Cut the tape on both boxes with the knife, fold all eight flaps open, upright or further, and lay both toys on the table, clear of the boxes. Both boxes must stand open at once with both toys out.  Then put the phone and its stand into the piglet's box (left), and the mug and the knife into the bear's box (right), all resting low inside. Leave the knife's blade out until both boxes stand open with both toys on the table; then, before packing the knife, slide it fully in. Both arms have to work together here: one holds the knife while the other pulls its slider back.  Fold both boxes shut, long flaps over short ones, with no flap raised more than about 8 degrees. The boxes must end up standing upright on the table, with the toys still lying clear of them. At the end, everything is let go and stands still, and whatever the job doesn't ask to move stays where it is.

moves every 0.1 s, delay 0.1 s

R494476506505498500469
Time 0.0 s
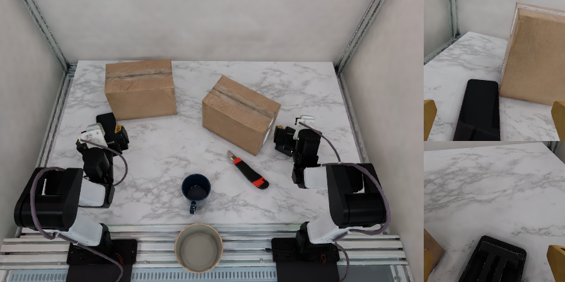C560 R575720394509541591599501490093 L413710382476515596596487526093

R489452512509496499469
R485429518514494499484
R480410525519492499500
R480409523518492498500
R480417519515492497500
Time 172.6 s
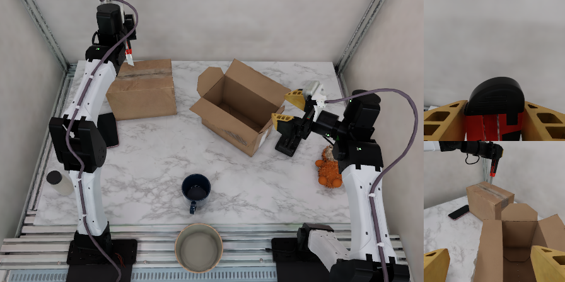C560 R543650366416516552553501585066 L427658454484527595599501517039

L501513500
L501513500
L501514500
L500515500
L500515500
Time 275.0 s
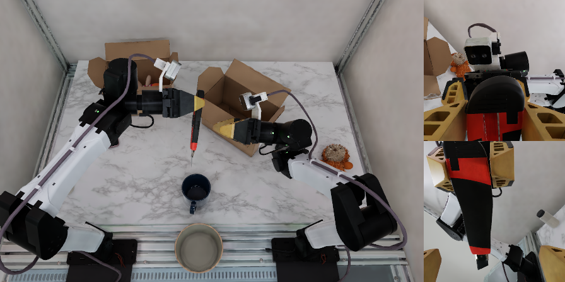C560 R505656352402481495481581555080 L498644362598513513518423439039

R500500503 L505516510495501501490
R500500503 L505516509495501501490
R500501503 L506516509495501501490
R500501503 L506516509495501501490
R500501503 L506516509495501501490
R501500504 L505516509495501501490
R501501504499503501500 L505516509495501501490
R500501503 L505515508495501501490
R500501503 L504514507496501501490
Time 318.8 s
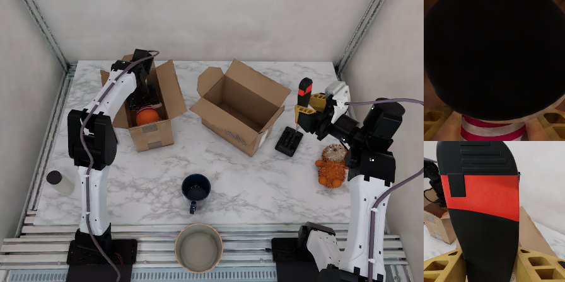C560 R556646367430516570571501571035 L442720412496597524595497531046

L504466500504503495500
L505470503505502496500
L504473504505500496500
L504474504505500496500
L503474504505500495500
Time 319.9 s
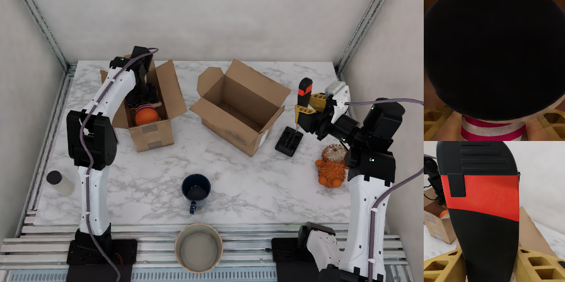C560 R556646367430516570571501571035 L442717411496597523596497528046

L503480502504500496500
L503480502504500497500
L503480502504500497500
L502480502504500497500
L502480502504500497507
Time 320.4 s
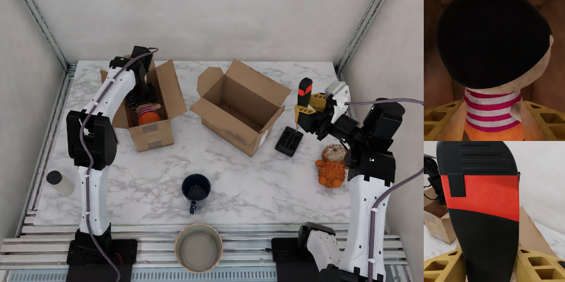C560 R556646367430516570571501571035 L443717411497597523596496528042

L502481502504500497500
L502480502504500497507
L500500500500500500507
hold
L500499500500500500507
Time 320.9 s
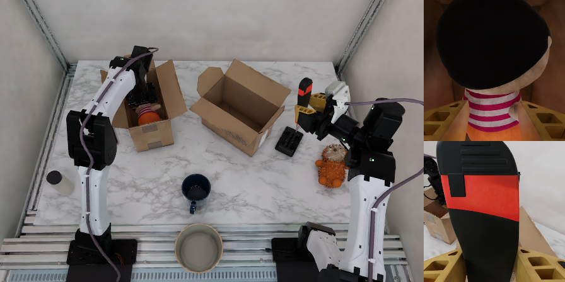C560 R556646367430516570571501571035 L443717411497597524596496528038

hold
L499499499500500500507
hold
L499499499500500500507
hold
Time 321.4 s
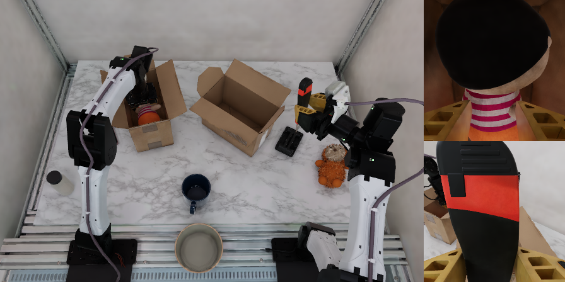C560 R556646367430516570571501571035 L443717411497597524596496528034

L499499499500500500507
hold
L499500499500500500507
hold
hold
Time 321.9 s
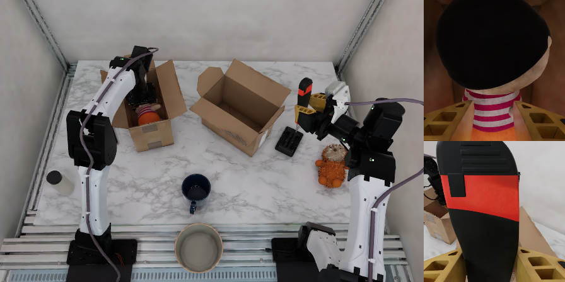C560 R556646367430516570571501571035 L443717411497597523596496528030

hold
hold
hold
L500497501
L500497501
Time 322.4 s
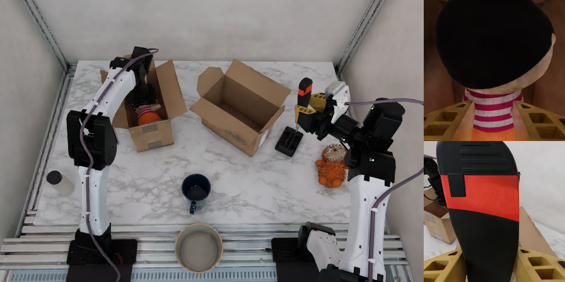C560 R556646367430516570571501571035 L442718410497597523596497528029

L500497501
L501484500501499497514
L501470499502498494500
L502460499504504492496
L502453500506510492489
L501452499507517492494
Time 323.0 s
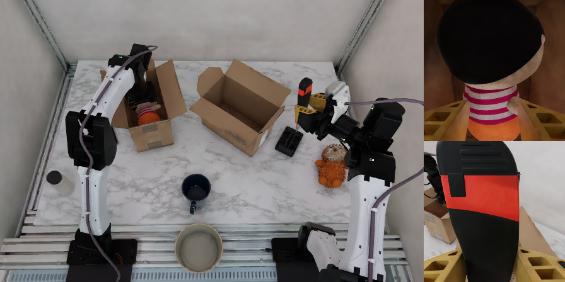C560 R556646367430516570571501571035 L443714411499597524596495526035

L502452499509522493500
L505456500511526493500
L507459502511528494500
L510465502512529494500
L511470504512529495500
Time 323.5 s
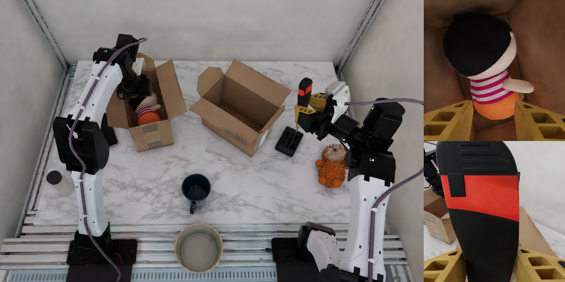C560 R556646367430516570571501571035 L443703411511595530599488500032

L512474503512530495500
L512477503512530495500
L512479503513530495500
L513480503513530495500
L513483504513530495500
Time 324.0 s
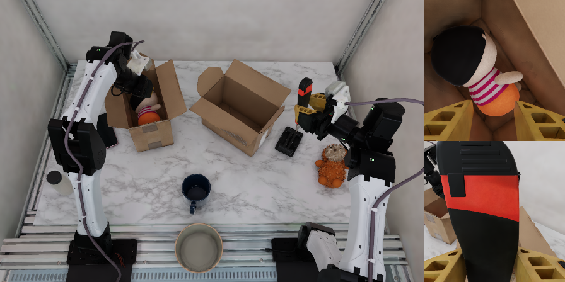C560 R556646367430516570571501571035 L445700411523592530593487466032

L514485505514530495500
L514489505514530494500
L513494505513530494500
L512496504513530494500
L512497504513530494500
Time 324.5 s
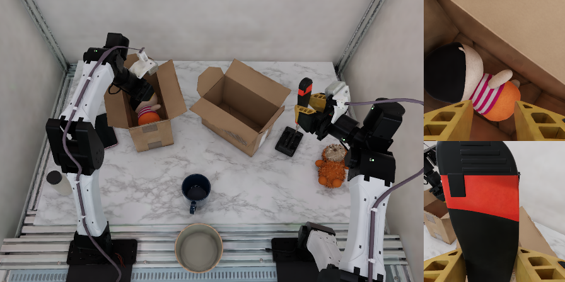C560 R556646367430516570571501571035 L448699410535589528576490436032

L511501503513530494500
L511504502513530494500
L508508499511529494500
L506510498510529494500
L506513500509523494500
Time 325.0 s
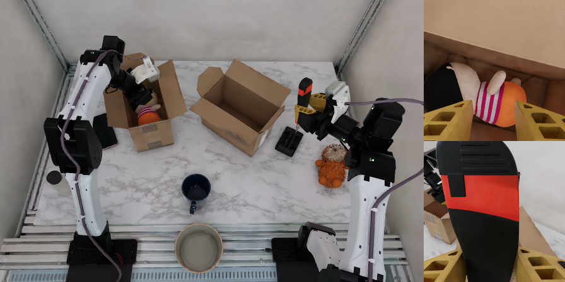C560 R556646367430516570571501571035 L450700409546585525549499413032

L506519502507518494500
L507525502504512495500
L507522506504507495500
L506516508504504494500
L506513508503502494500
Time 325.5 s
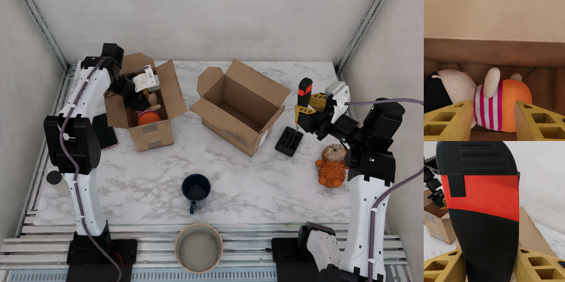C560 R556646367430516570571501571035 L450707407550584521534503406032

L506509508503502494500
L505509507502501494500
L505509506502501494500
L505509506501501494500
L505506506501501494500
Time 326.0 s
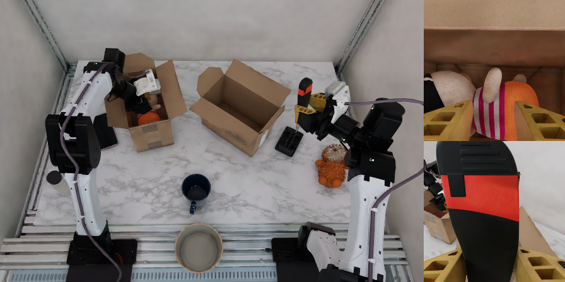C560 R556646367430516570571501571035 L450711408550584521533505406032

L506503505501501495500
L507502503499500496500
L507503502499500496500
L507503502499500496500
L505503502499500495500
L505503502499500495500
L505503502499500496500
L507502502499500496500
L506502502499500495500
L506502502499500495500
L506502502499500496500
L507502502499500496500
L506502502499500495500
L505502503499500495500
L505502503499500496500
L507502502499500496500
L506502502499500496500
L506502502499500495500
L505502503499500495500
L506502502499500496500
L506502502499500496500
L506502502499500495500
L505502502499500495500
L506502502499500496500
L507502502499500496500
L506502502499500495500
L505502502499500495500
L508509503499500496500
L511515504499500496500
L512518505499500496500
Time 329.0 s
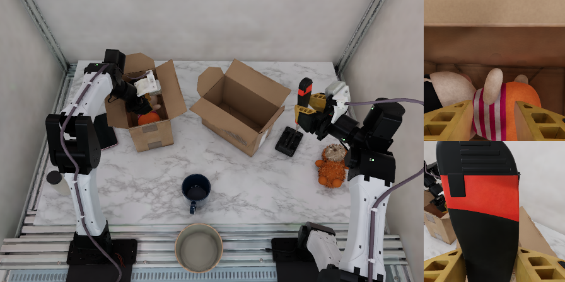C560 R556646367430516570571501571035 L450713408550584522533505406032

L512518506499500496500
L512517506499500496500
L512519506498499497500
L512521506497499497500
L512522506497498497500
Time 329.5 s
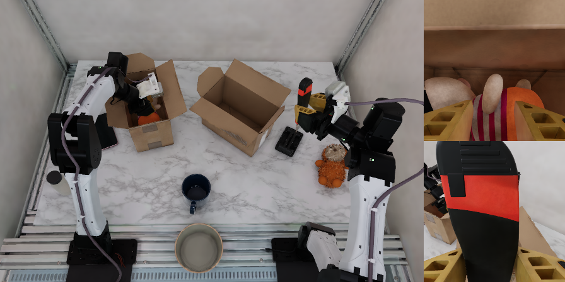C560 R556646367430516570571501571035 L452715409550583523532507405032

L511522505497498497500
L511522505497498497500
L509519506497498497500
L506514505497498497500
L503509503497498496500
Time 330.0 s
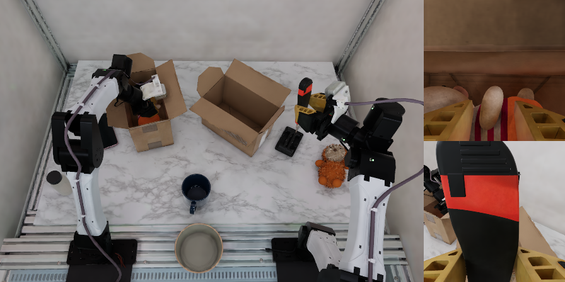C560 R556646367430516570571501571035 L454718410551583523531507405032

L503508503497498496500
L504508503497498496500
L505508502497499496500
L505508502497499496500
L505508502497499496500
L505508502497499496500
L505508502497499496500
L505508502497499496500
L505505502498499497500
L504501503
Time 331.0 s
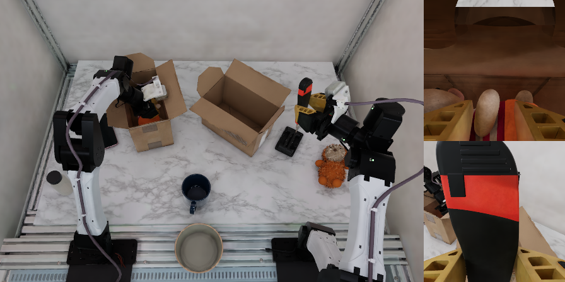C560 R556646367430516570571501571035 L455720409552583521531505405032

L502500503
L501500503
L501501503
L502500503
L502500503
L501500503
L501500503
L501501503
L502500503
L501500503
L501500503
L501501503
L502500503
L502501503
L501501503
L500500501500500499468
L499499499500500500468
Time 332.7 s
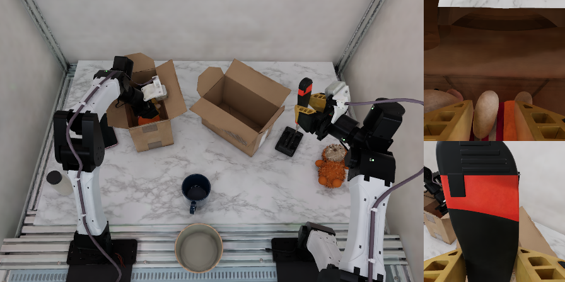C560 R556646367430516570571501571035 L455720410552582521532504405022

L500500498499500500488
L500502495497500500494
L499502495497500500495
L499502495
L500501495
L500501494
L500501495
L500502495
L500501495
L500501495
L500501495
L499501495
L500501495
L500501495
L500501495
L500501495
L500501495
L500501495
L500501495
L499501495
L499501495
L500501495
L500501495
L500501495
L500501495
L500495495
L499489494497500500496
L500482495
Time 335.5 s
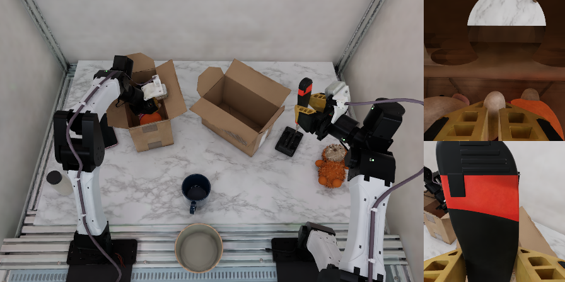C560 R556646367430516570571501571035 L455719411553582523532506405005

L500477497
L502473499
L503469501
L504468499
L504465499503499500496
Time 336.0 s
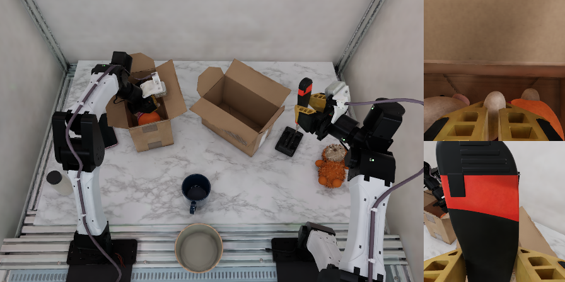C560 R556646367430516570571501571035 L455715408553583518532500405004

L502471502505499500496
L501475505506500500497
L499480507507500500497
L499479507507500500497
L499479508508500500497
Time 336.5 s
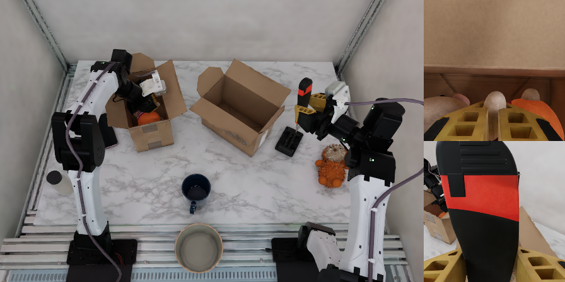C560 R556646367430516570571501571035 L455713407553584516532498405004

L500479508508500500497
L500479508508500500497
L500479508508500500497
L500479508508500500497
L500479508508500500497
L499479508508500500497
L499481507507500500497
L499483505506500500497
L500486504505500500497
L500487504505500500497
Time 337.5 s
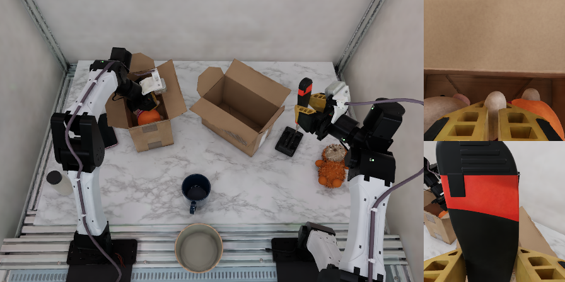C560 R556646367430516570571501571035 L455711407553583517532499405004

L499487504505500500497
L499487504505500500497
L499487504505500500497
L500487504505500500497
L500488504505500500497
L500489504504500500497
L499491504504500500497
L499492504504500500497
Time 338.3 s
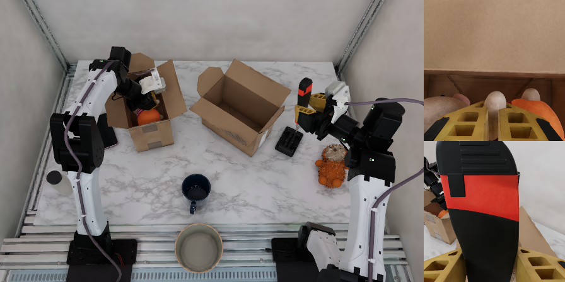C560 R556646367430516570571501571035 L455710408553583518532501405004

L499493503503500500497
L500493503503500500497
L500493503503500500497
L500493503503500500497
L500493503503500500497
L499481501505505497497
L497469500506509494497
L503460496508508498497
L508460490508505503497
L511466485510501509497
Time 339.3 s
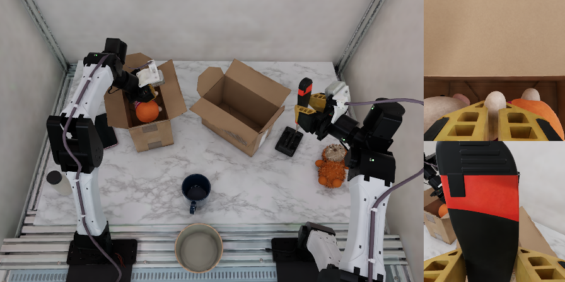C560 R556646367430516570571501571035 L455700410555580524529509405004

L511468488513498513497
L510468492514496513497
L505470499514493513497
L500478503508492510497
L498483502503493508497
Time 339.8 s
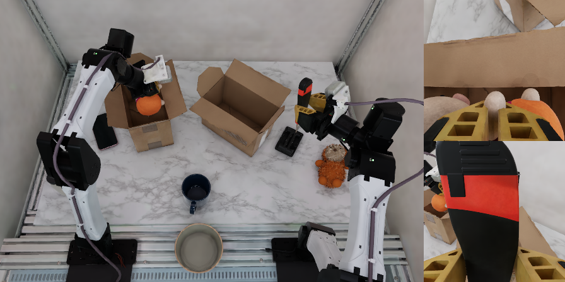C560 R556646367430516570571501571035 L461683404545582537526527407004

L497477502503494505497
L497473500503495503497
L500471500506495500497
L503467502509495498497
L503467500510494497497
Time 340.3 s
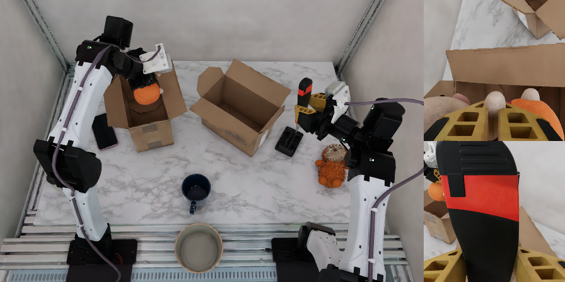C560 R556646367430516570571501571035 L461669405541579546530536412004

L502461499511492496497
L496463488509489495497
L491467480506486494497
L489476479504486494497
L488487477500485494497
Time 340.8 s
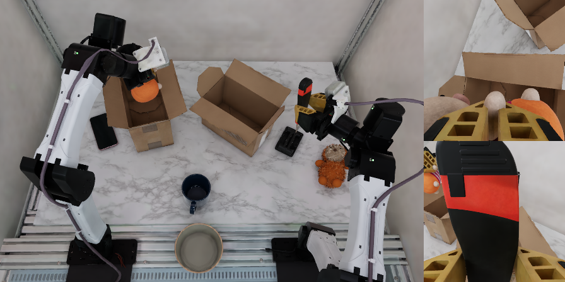C560 R556646367430516570571501571035 L460656397540573556539541418004

L488498476497485494497
L488504473494484494497
L490505481495487496497
L490506478495487496497
L489511474494486496497
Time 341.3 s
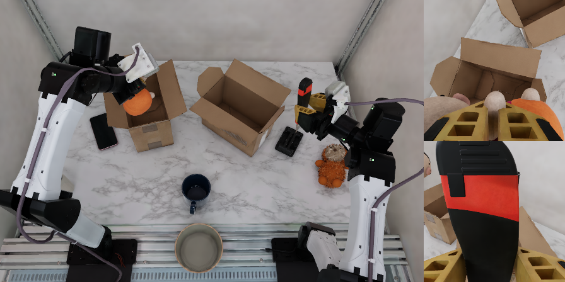C560 R556646367430516570571501571035 L456650383538570560554536424004

L488517467492484496497
L490513477494487497497
L489517479494486497497
L488524479492484497497
L487532476490483497497
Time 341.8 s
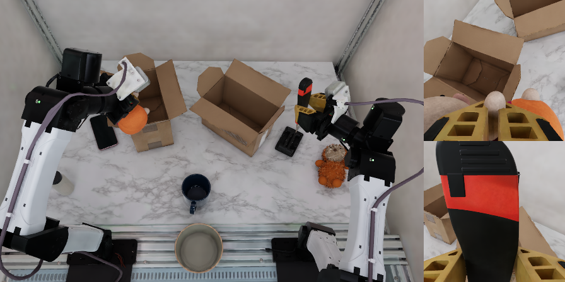C560 R556646367430516570571501571035 L453651368535571561566527430004

L487535478491481496497
L486539481491479495497
L489535491493482496497
L491536499494483497497
L492539504494483498497
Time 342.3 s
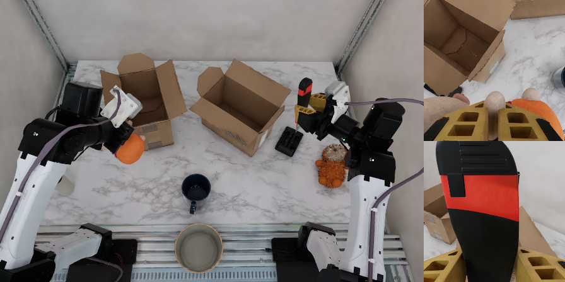C560 R556646367430516570571501571035 L449663355529577557579514441004

L492545504493483499497
L491546505493483500497
L491546508494483500497
L492546509494483500497
L494533511497487500497
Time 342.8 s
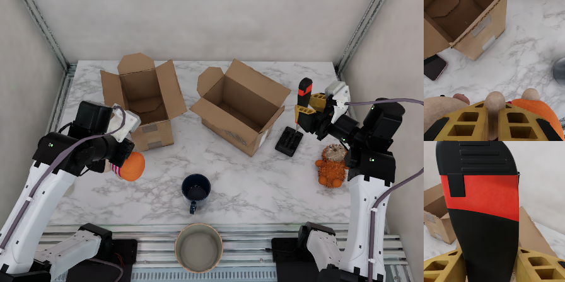C560 R556646367430516570571501571035 L446680350521584550588505454004

L493533511497487501497
L491536511497487501497
L487546509494485502497
L489538509496487502497
L489537510496488503497
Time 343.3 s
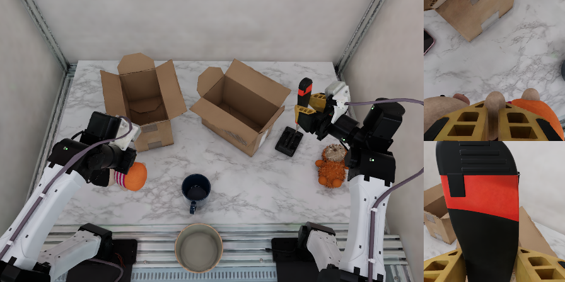C560 R556646367430516570571501571035 L443694348516589543593500464004

L490540510496488503497
L489547508494488503497
L489551508495490503497
L491547509497492503497
L494538510499494503497
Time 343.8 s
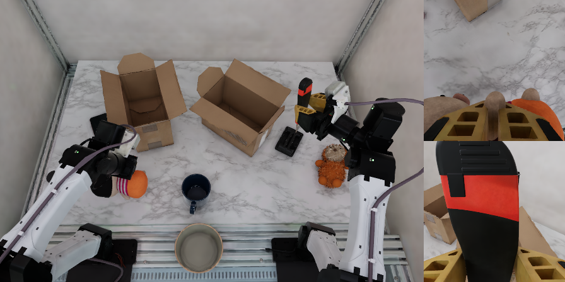C560 R556646367430516570571501571035 L441708346512592537597498474004

L495532511501496503497
L495529511501496503497
L495529509501497504497
L494524508500497504497
L494522508500497504497
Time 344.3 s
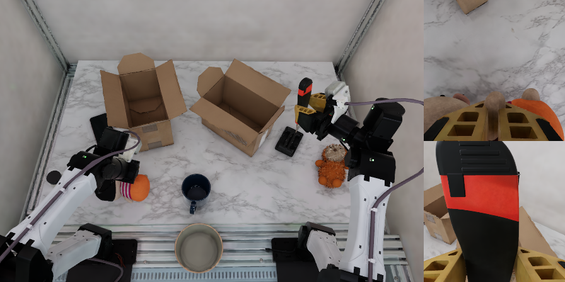C560 R556646367430516570571501571035 L441716347512592537597497475004

L494521507500497504497
L493523505499497504497
L493523504499497504497
L495519503499498504497
L497515501498500503497
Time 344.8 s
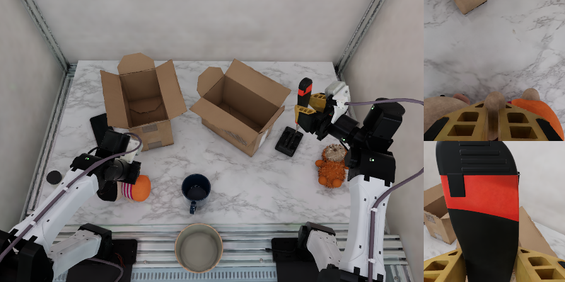C560 R556646367430516570571501571035 L441719348512592538597497475004

L497513501498500503497
L497513501498500503497
L497513501498500503497
L497513501498500503497
L497512501498499503497
L497509501499499503497
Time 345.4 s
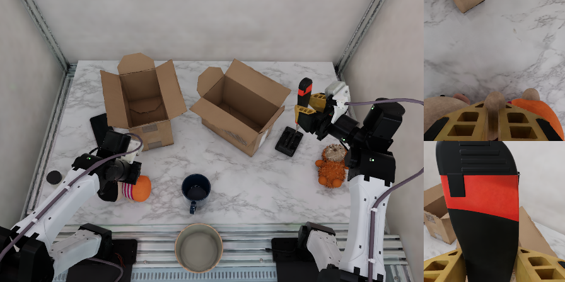C560 R556646367430516570571501571035 L441720348512592537597498476004

L497504502
L497502502
L497502501
L497502500
L497503500
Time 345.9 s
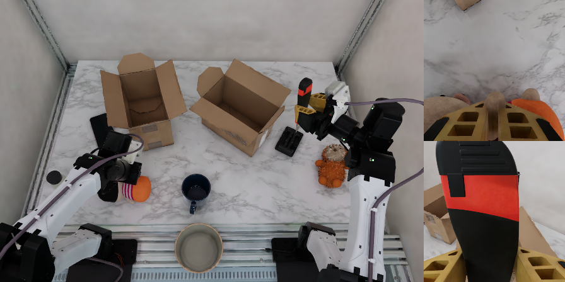C560 R556646367430516570571501571035 L441721348511592537597498476004

L497503500
L497502500
L497502500
L497502500
L497502500
L497502500
L497502500
L497502500
L498502500
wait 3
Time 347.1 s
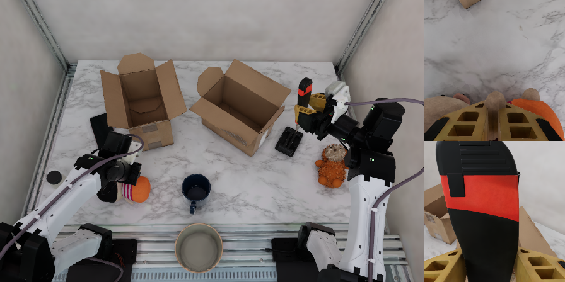C560 R556646367430516570571501571035 L440722348509592537597500476004

R491496502495498506490 L500504501
R482493503490495512490 L500508501
R475492504485493516490 L500507501500500500525
R475490505484493517490 L500505501500500500525
R475486504484494517490 L500503500500500500517
R475484503484494517490 L500503498
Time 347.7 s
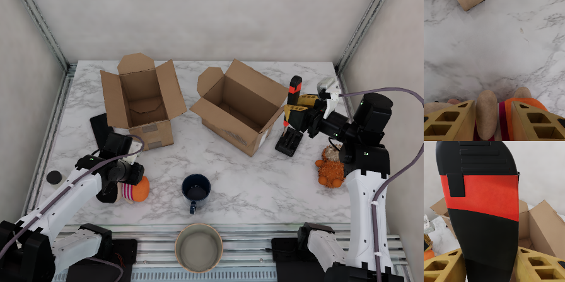C560 R548647367423517561564523574035 L441723349509592538597500477027

R474483502484494517490 L500503498
R475483502483494517490 L500502498
R474484501482493516490 L499488494
R474483500482493515490 L498473490
R481484500488495511490 L498473490
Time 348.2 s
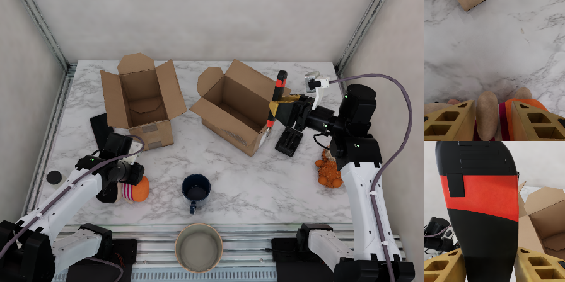C560 R538646366415516550550553569035 L440723349509592538597500477027

R480485498488495511490 L498465490
R478485497486494512490 L497464487
R473485497483492513490 L497461484496500501500
R472485497481492513490 L497458483497500501500
R473484496482492512490 L505459490501501495516
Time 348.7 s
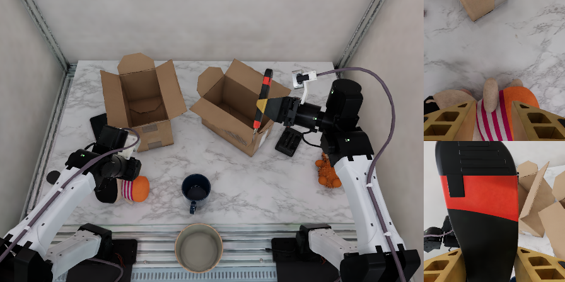C560 R529645365409515539537573557035 L440710348510591540597500476027

R473483494483492511490 L512461497505501490516
R479484495487494509490 L515469500505501489509
R479484494487494508490 L520466505508503485500
R479485494486494508490 L526461509511504482500
R480485495489494507490 L526460511512504482500
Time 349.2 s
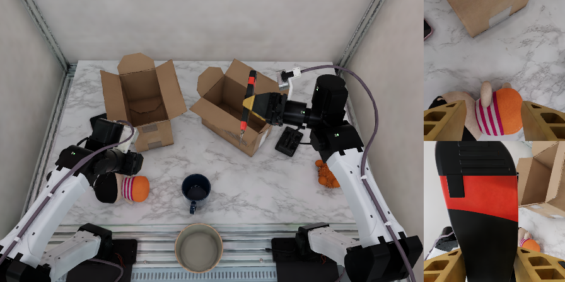C560 R520644362405514528525589539035 L443700350515588546597496475043

R480486495488494507490 L528452515515504480500
R479486494487494507490 L530448517517505479500
R480486494488494507490 L528450515516505480500
R479486493487494507490 L528445514517506479500
R478485492486493507490 L528440514518507479500
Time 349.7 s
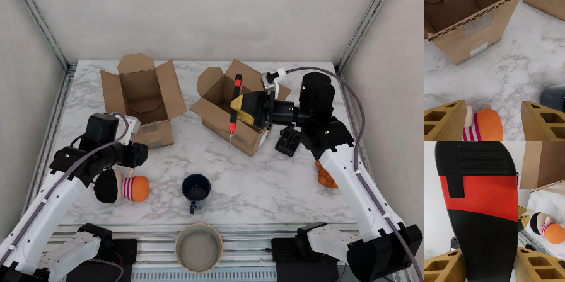C560 R512643359403514519518596521035 L450691355530577556594485471043

R480485493488494506490 L525443512517507480500
R480485492488494506490 L525439511519508480500
R479485491487494506490 L525436509520508479500
R481486492488494505490 L522438507519508481500
R479486491487493505490 L520433506520508480500
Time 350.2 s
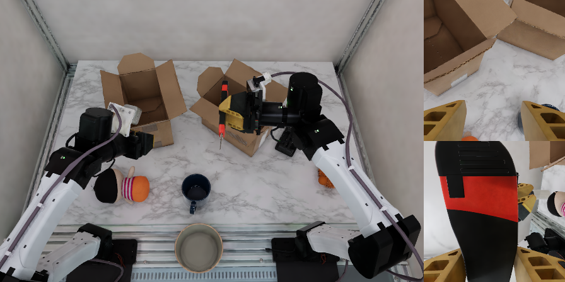C560 R505643355401513509513599501035 L457678360545561565589474462043

R478486491486493505490 L520429505521509479500
R480487490488494504490 L517434504520509481500
R488488495493497503490 L518431501521510481500
R497490502498500502490 L518427498523512481500
R500490504 L515435496520510483500
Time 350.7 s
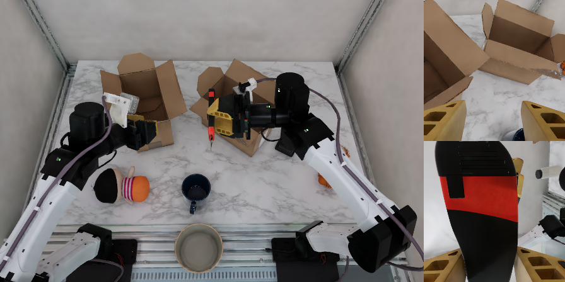C560 R499643351401512501512598484035 L463665363558541570581467452043

R500490504502501502490 L515434494521512483500
R499490503502501502490 L516435492522514483500
R499490503502501502490 L518435492523516482500
R499490503503501502490 L519437491524518482500
R499490503503501502490 L520445489523520484500
